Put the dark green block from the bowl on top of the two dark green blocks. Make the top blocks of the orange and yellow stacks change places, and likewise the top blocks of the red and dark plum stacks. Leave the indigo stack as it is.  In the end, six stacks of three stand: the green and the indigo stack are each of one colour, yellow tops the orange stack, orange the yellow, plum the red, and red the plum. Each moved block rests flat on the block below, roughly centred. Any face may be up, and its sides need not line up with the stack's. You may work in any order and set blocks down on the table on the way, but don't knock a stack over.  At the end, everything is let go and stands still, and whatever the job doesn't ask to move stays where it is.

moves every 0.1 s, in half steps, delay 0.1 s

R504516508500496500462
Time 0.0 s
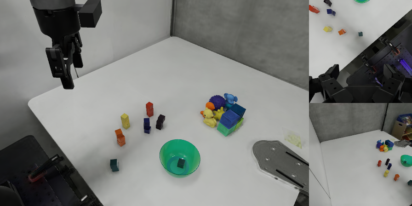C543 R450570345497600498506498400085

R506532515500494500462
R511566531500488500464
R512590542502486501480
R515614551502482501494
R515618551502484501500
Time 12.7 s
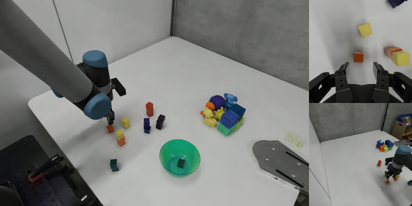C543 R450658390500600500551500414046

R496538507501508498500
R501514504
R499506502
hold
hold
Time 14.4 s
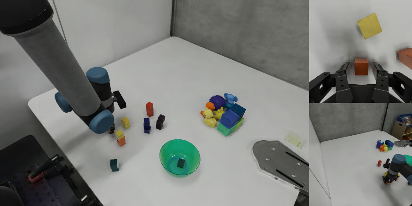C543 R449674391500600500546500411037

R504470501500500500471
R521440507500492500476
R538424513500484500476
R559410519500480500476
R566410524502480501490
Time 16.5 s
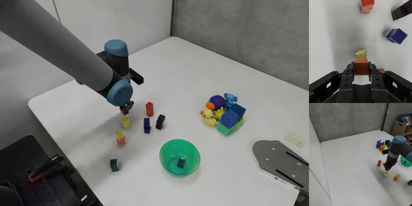C543 R467651397499600500564500423024

R497542497
R497542497
R495538496
R495528496
R495520496
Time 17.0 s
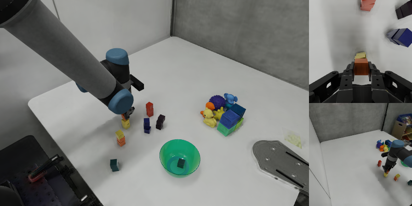C543 R467659397500600500564500423024

R497510497500500500523
R497506497500500500523
R495504496500500500523
R495504496499500502515
R495504496
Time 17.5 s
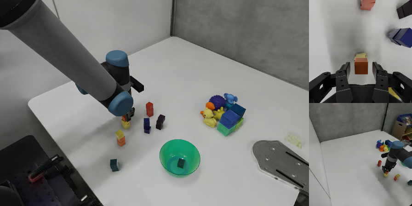C543 R467660397500600501564501423045

R499502497
hold
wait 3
R502482501
R503464503
R537446527501492498500
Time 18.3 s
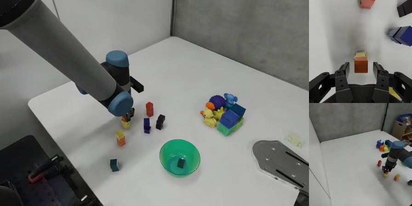C543 R466659397499600500564501423046

R570442550501484498500
R602452574501480498500
R609468578500480500500
R604492574500480500500
R593506564500478500500
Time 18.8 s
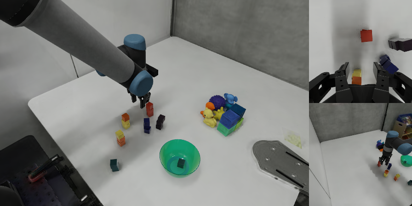C543 R484649409499600500573501432046

R556516540500484500500
R533518521500488500500
R508510507
R507504504
R503498503
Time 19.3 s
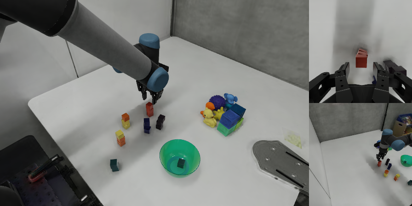C543 R494652416499600500580501440046

R503498503
R503498503
R501498503
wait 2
R500508500501502498500
R500518500
R498530499
R496536499499502502500
R496534499
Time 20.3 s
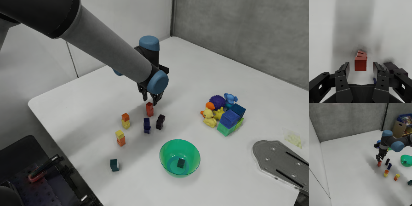C543 R494656417500600501579500439046

R496530499
R498520499
R498514499
R498506499500500500460
R498502499500500500460
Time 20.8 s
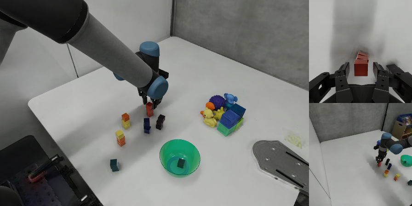C543 R494660417499600500579501438045

R496482499500500500460
R494466498500500500471
R463462486500500500476
R428472474500500500476
R417518471500500500476
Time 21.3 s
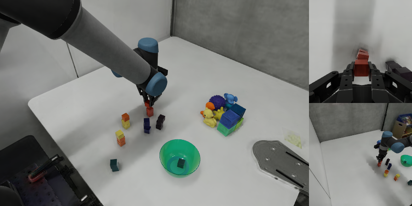C543 R491656415499600500579501438024

R428560476
R454584485
R470578490
R487558496
R489546496
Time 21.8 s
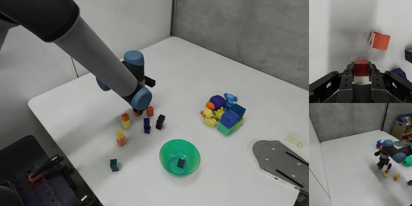C543 R480669411500600501579501438024

R492524497
R494514498
R494504498500500500523
R494504498500500500523
R496502501500500500523
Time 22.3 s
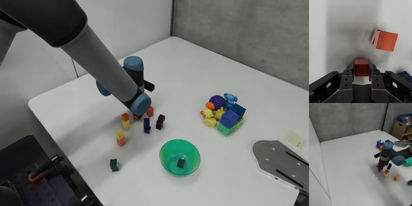C543 R479673411500600501579501438028

R496502501497500501515
hold
hold
hold
hold
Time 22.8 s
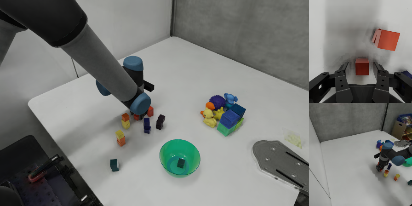C543 R478673411499600500579500438047

R500484500
R500466500
R515434492501494498500
R530416485501490498500
R561412468500488500500
R581422459500488500500
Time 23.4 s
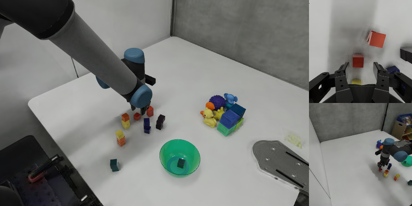C543 R482662409500600500581500441047

R600438451500488500500
R605448450503486499500
R600468451503488499500
R590480456501488498500
R558498471500490500500
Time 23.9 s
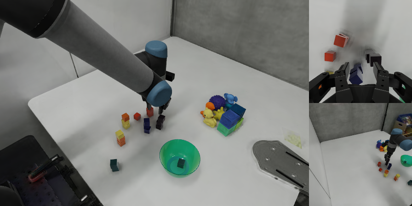C543 R502651398499600500587501450047

R533506483500492500500
R513508494
R509502497
R507498498
R504498499
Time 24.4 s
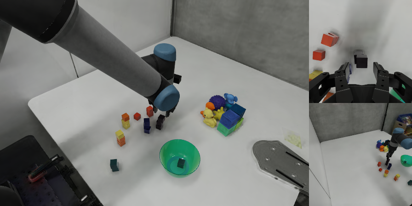C543 R508652396499600500589501454047

R504498499
R503498499
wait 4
R500510500500502500500
R500520500
R499532497
R499534497500502500500
R497534497
R496532499
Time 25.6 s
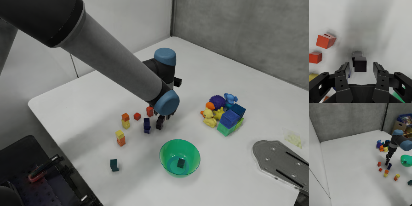C543 R508657396500600501588500453047

R496524499
R496518499
R496508499499500502460
R496504499500500500460
R496486499500500500460
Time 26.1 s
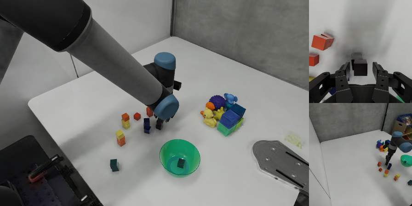C543 R508660396500600501588501453037

R497472501500500500470
R482450523499504502476
R470438547500506500476
R452442575500508500476
R445454585501506498490
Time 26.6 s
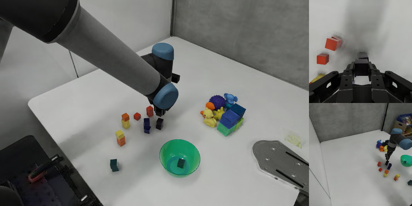C543 R505652400499600500587501450024

R445480585500506500490
R450494576501506498490
R469508549
R480514527500504500490
R493512508
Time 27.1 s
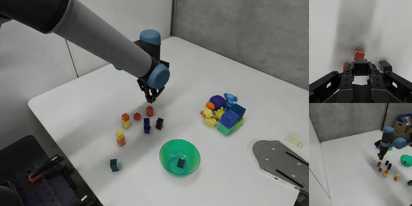C543 R495649415500600500584500446024

R494506506
R495502503
R495502503
R497502503
hold
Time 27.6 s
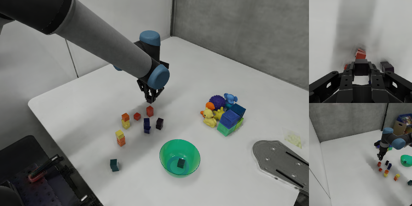C543 R495650416500600500584500445024

hold
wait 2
R498512499
R497526497
R497538497
R497542497
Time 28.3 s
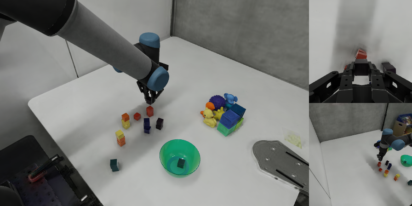C543 R494653416500600500584500445024

R499538497
R499536497
R499524497
R499518497
R499506497500500500523
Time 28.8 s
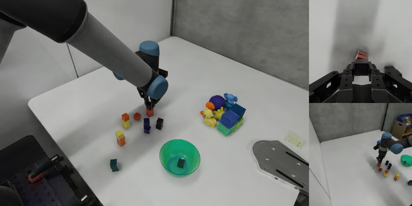C543 R494660416500600500584500445024

R499504497500500500523
R499500497500500500523
R498500499500500500515
hold
hold
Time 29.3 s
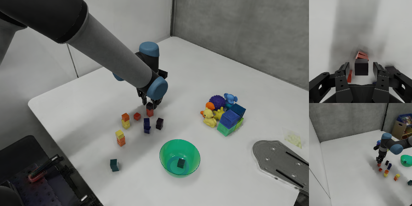C543 R494661416500600500584500445046

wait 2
R500484500
R500468500
R477446492500502500500
R455436483500504500500
R428474474500508500500
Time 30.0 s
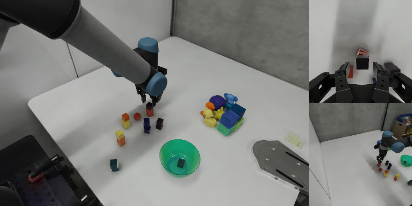C543 R492655415500600500583500445046

R418520473500508500500
R437564479500508500500
R468572489500508500500
R492558497
R496538501
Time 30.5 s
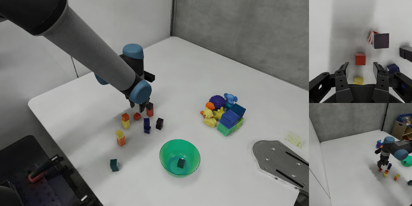C543 R479662411500600500580500440046

R497514501
R498508499
hold
hold
R500512500
R500522500500502500500
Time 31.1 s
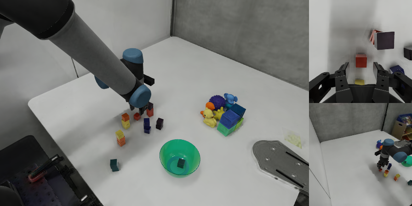C543 R479665411500600500579500439046

R500532500
R502534501
R500534500
R502530501
R502520501
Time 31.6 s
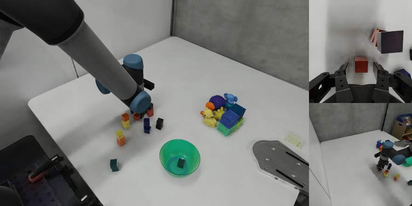C543 R479671410500600500579500439046

R502514501
R501504503500500500460
R502502501500500500460
R504484501500500500460
R504470501500500500471
